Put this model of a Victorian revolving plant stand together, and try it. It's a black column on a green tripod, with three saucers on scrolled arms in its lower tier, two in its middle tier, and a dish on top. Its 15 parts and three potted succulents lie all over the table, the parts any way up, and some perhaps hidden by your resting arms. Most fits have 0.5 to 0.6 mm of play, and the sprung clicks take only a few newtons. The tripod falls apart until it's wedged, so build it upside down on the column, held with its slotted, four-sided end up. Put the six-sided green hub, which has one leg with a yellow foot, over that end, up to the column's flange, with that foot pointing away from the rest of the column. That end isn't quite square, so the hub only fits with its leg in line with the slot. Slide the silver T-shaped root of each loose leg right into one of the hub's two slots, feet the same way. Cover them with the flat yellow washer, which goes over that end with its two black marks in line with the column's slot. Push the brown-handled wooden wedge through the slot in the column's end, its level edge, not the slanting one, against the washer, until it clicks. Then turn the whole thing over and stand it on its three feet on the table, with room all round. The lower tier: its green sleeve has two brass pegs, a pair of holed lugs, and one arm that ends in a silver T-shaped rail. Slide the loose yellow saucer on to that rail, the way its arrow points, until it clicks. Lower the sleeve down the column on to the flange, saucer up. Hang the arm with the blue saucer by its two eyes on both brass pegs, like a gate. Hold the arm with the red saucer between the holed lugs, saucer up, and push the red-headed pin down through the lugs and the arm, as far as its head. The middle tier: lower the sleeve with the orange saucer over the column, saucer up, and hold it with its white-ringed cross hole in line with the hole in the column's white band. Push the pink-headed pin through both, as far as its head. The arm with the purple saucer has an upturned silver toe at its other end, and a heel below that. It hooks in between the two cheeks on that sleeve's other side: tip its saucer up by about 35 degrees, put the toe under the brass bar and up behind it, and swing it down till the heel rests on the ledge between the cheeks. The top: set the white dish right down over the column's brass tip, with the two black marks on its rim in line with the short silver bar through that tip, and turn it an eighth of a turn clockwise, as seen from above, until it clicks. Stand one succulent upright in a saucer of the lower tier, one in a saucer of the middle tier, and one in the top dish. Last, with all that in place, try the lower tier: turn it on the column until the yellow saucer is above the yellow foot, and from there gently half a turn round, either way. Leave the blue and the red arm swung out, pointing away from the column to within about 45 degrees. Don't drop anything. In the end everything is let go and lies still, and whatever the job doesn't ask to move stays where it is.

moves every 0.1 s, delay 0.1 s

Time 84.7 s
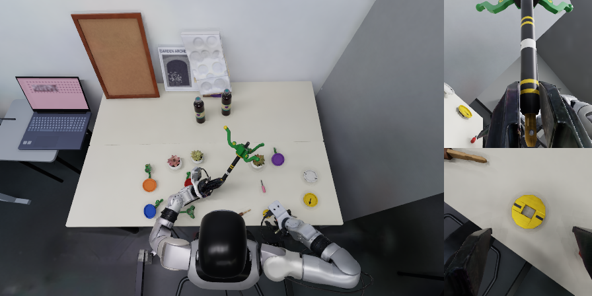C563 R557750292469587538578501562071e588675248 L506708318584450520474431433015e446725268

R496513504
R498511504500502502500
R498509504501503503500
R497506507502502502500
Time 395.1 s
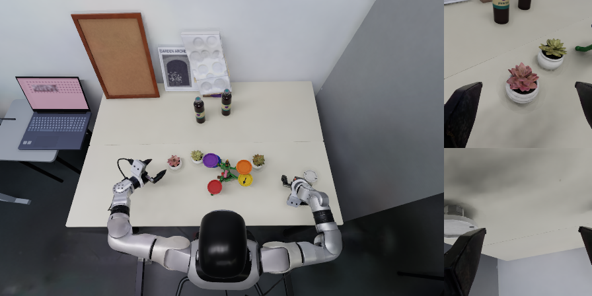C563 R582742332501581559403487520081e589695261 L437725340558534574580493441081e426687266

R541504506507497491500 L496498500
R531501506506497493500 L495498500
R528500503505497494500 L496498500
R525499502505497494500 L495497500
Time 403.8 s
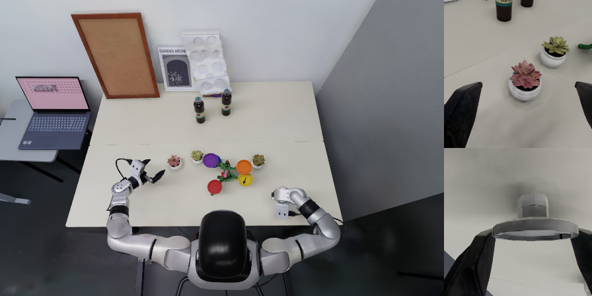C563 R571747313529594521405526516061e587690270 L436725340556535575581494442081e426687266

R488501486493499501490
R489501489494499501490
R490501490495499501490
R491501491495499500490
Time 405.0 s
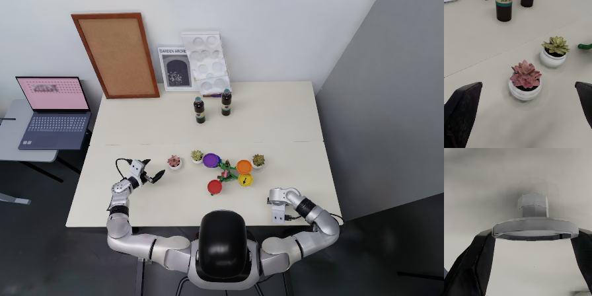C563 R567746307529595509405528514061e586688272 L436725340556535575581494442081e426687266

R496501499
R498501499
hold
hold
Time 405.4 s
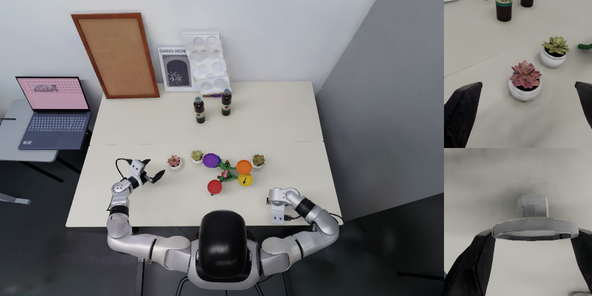C563 R566747307528595509405527513061e586689273 L436725340556535575581494442081e426687266

hold
R499501500499499500490
R499502500498500500490
R500503500497500499490
R502503500496501499490
R502503499496501499490
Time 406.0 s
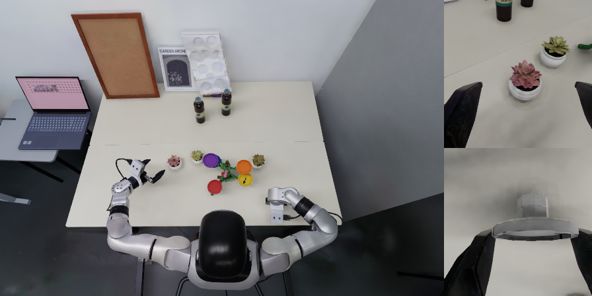C563 R565747307528596507404527511061e585689274 L436725340556535575581494442081e426687266

R503502499496501499490e497494506
R502503499496501499490e497493507
R503504497495501499490
R503506496494501499490
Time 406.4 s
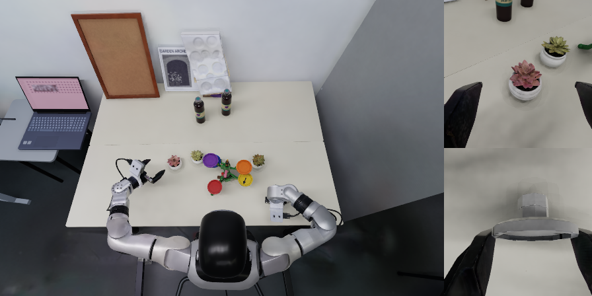C563 R565748307529596503405528510061e584688276 L436725340556535575581494442081e426687266

R501504498495501499490
R502503499496501499490
R502503500496501499490
R502502500496501499490e496495507
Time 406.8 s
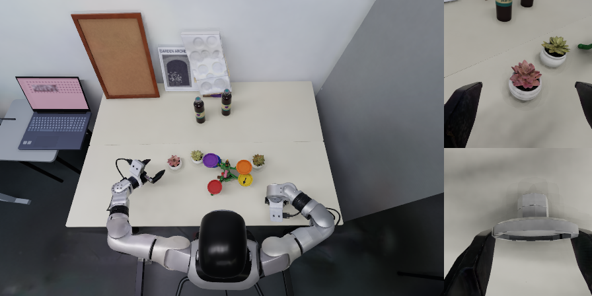C563 R565750306529596497405529509061e583688278 L436725340556535575581494442081e426687266

R502502500496501499490e496494507
R503504498496501499490
R504506497495501499490
R501504499496501499490
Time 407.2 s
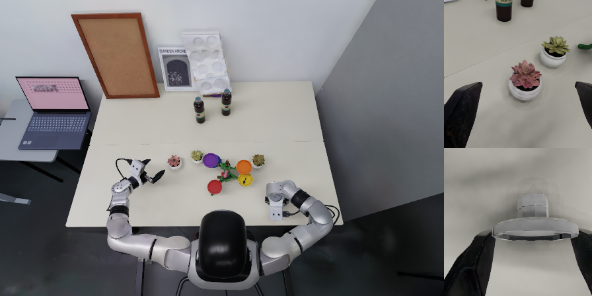C563 R565750306529595494405530508061e582687280 L436725340556535575581494442081e426687266

R502502500496501499490
R502502500496501499490
R502502500496501499490e495494507
R502503500e496494506
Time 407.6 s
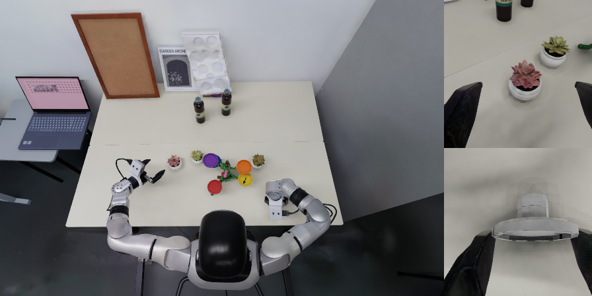C563 R565751306530595489405530507061e581688281 L436725340556535575581494442081e426687266

R502505498
R502508497
R501507500
R503505501
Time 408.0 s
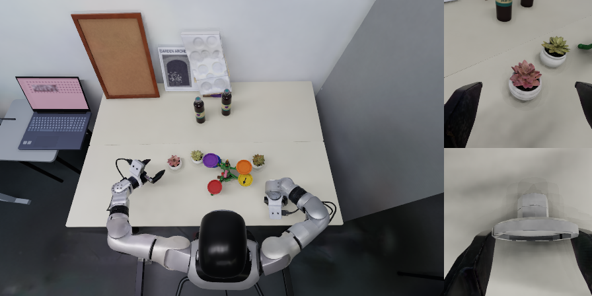C563 R565753306529595487405530507061e580687283 L436725340556535575581494442081e426687266

R503502501
R503501501
R503501501
R503501501
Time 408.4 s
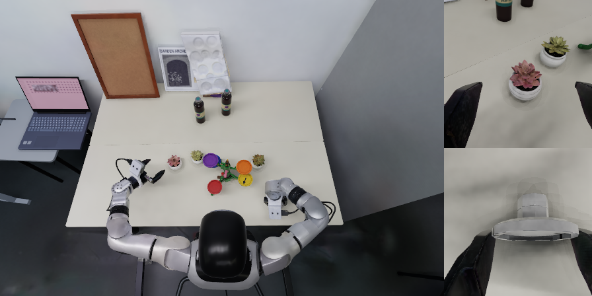C563 R565753306529595487405530507061e580688283 L436725340556535575581494442081e426687266

hold
hold
hold
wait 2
R500500500500500500514
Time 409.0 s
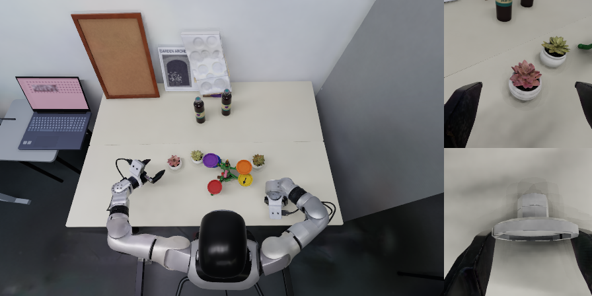C563 R565754306530595487405531507061e580688283 L436725340556535575581494442081e426687266

R500500500500499500507
hold
hold
hold
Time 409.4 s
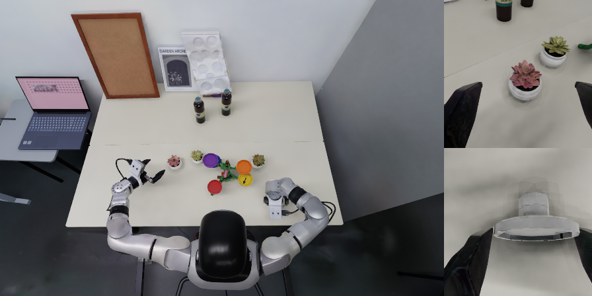C563 R565754306530595487405531507068e579688284 L436725340556535575581494442081e426687266

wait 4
R498494510
R497489521
R494487522502504502500
R492489515502508503500
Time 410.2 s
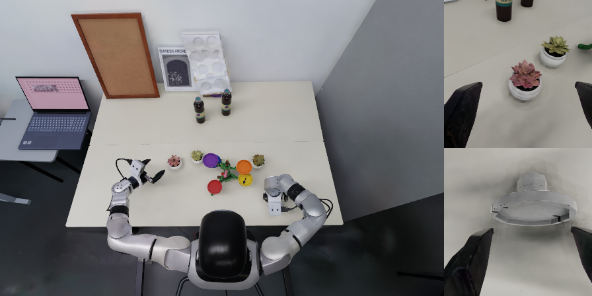C563 R565752310530595488405531506068e578687285 L436725340556535575581494442081e426687266

R485489506504514506514
R478488502507518509514
R476483495507520510508e509484490
R476480492506521510500e509483488
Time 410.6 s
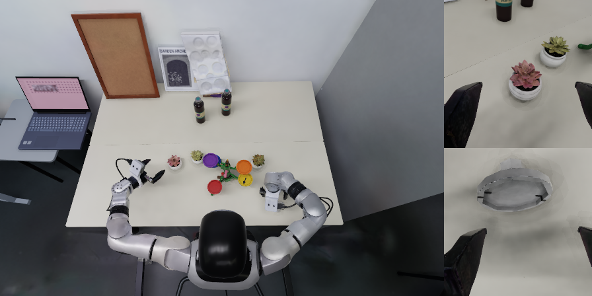C563 R560747312521597490406523526081e578685284 L436725340556535575581494442081e426687266

R472481484502521511500
R469487477498520511500
R474489483499513508500
R483496490499515507500
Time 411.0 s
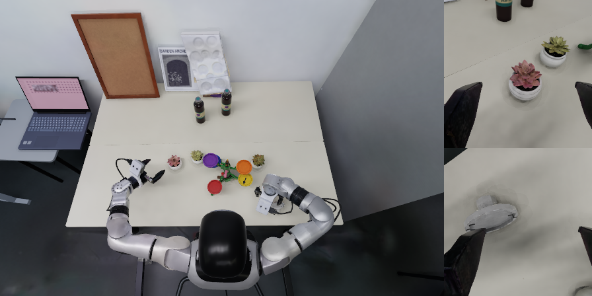C563 R551742306508599487412513546081e581681281 L436725340556535575581494442081e426687266

R489502495499518507500
R493506500499521508500
R496507503499522507500
R499506508498523507500
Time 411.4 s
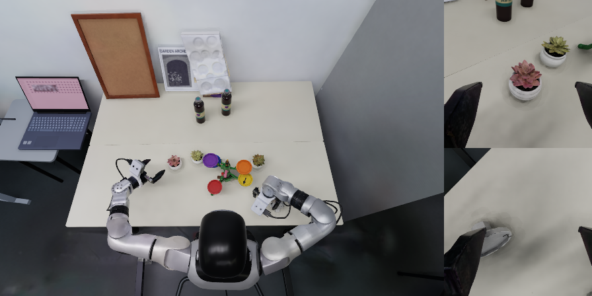C563 R549744305499599486422508562081e582682280 L436725340556535575581494442081e426687266

R501505510497523507500
R502504513497523507500
R502503513497521507500
R501501511498515505500
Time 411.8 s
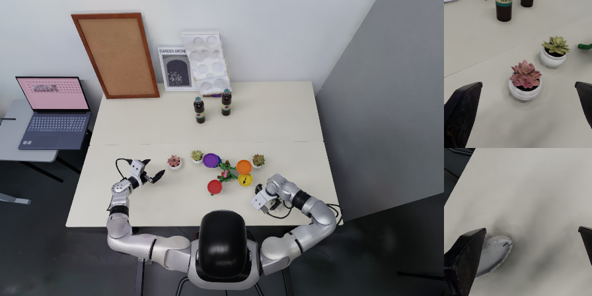C563 R550747308487598483442506581081e582683279 L436725340556535575581494442081e426687266

R499500510498513505500
R498500510498513505500
R498500510498514506500
R498499508499510505500
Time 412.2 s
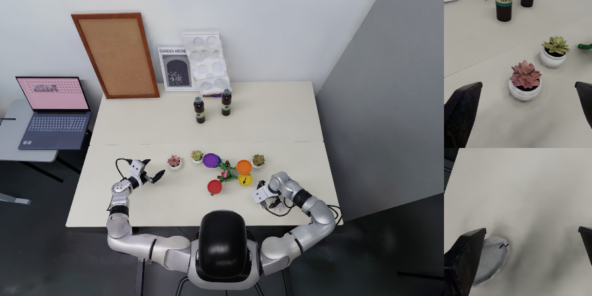C563 R550748310480597483453506588081e582684279 L436725340556535575581494442081e426687266

R497498509499512505500
R496498509499515507500
R497499508499514506500
R499498506500509504500
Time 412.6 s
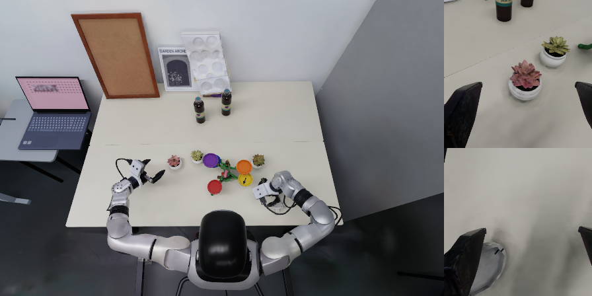C563 R549748312472595485465505594081e582685279 L436725340556535575581494442081e426687266

R500497505501504502500
R499497503
R500497503
R500497502
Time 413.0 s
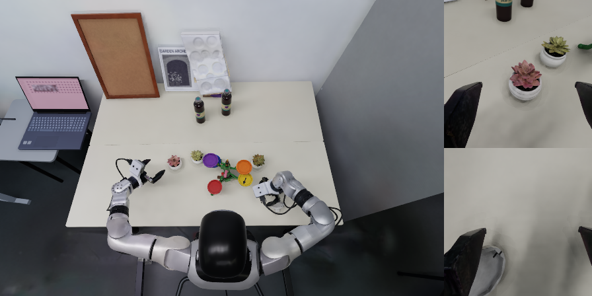C563 R549748313470594486469504595081e583685279 L436725340556535575581494442081e426687266

R500497502
R500498501
hold
hold
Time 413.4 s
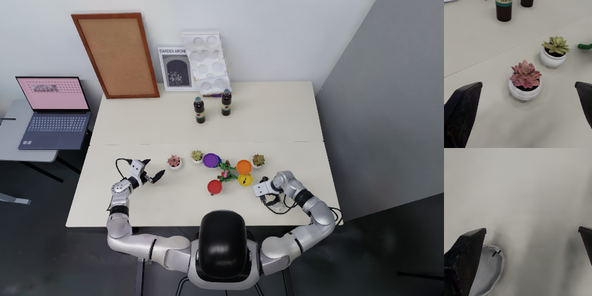C563 R549748313469594487470504595081e583685279 L436725340556535575581494442081e426687266

hold
R499501503499508503500
R498502505498515506500
R498502506497521507500
R498501506497522507500
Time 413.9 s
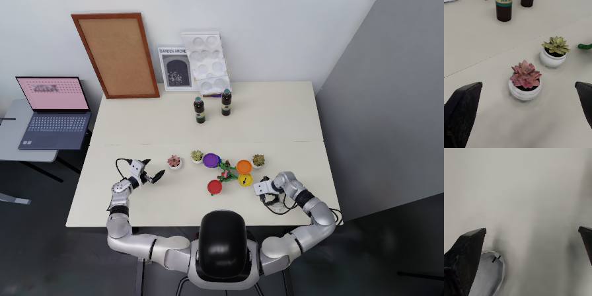C563 R548748314464592489480504598081e583686278 L436725340556535575581494442081e426687266

R497501506498522507500
R497501505498521508500
R496501504498521508500
R496501504498521508500
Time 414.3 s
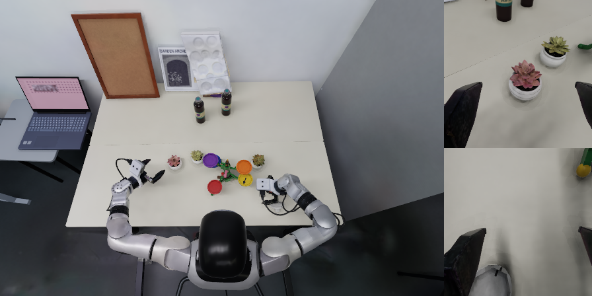C563 R548749316454589498507506600081e584686276 L436725340556535575581494442081e426687266

R496501503498521507500
R497501502498522507500
R498500502498522507500
R499500502498521507500
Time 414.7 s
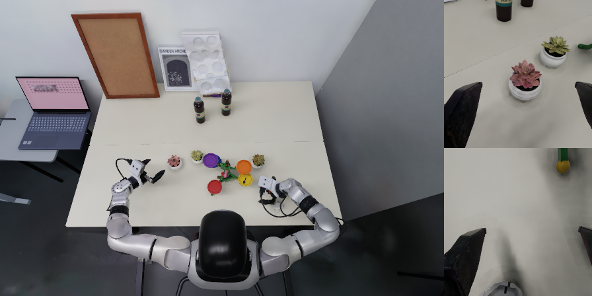C563 R547750317447584512535510593081e586686273 L436725340556535575581494442081e426687266

R501500502498521507500
R501499501498521508500
R504499500498521508500
R505499499498520508500
